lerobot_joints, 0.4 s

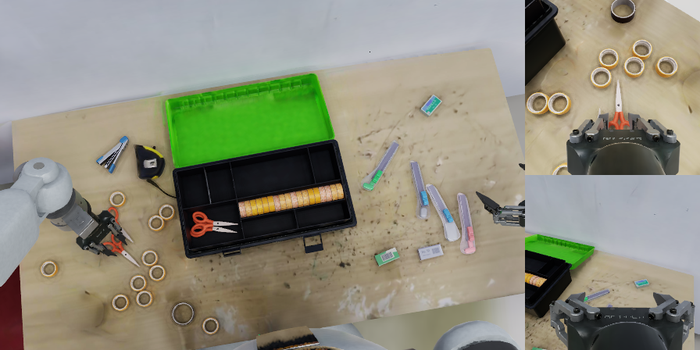R joints -108 65 85 112 15 -27 -65, 301 -468 255, 76 30 -57, 36 -93 -2, 102. L joints 10 -34 67 -76 7 -32 60, 352 305 14, -29 -24 -93, -61 79 -1, 31. Camera 95 28 1340, 26 -5 -96, -19 -98 0
{"right_j1.pos": -108.1, "right_j2.pos": 64.6, "right_j3.pos": 85.4, "right_j4.pos": 112.2, "right_j5.pos": 15.3, "right_j6.pos": -26.7, "right_j7.pos": -65.5, "right_grip.pos": 100, "left_j1.pos": 10.1, "left_j2.pos": -33.5, "left_j3.pos": 66.5, "left_j4.pos": -75.9, "left_j5.pos": 7.4, "left_j6.pos": -32.3, "left_j7.pos": 60.0, "left_grip.pos": 30}

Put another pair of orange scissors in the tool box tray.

{"right_j1.pos": -108.1, "right_j2.pos": 64.6, "right_j3.pos": 85.4, "right_j4.pos": 112.2, "right_j5.pos": 15.3, "right_j6.pos": -26.7, "right_j7.pos": -65.5, "right_grip.pos": 100, "left_j1.pos": 10.3, "left_j2.pos": -33.7, "left_j3.pos": 66.5, "left_j4.pos": -75.7, "left_j5.pos": 7.6, "left_j6.pos": -32.3, "left_j7.pos": 60.0, "left_grip.pos": 0}
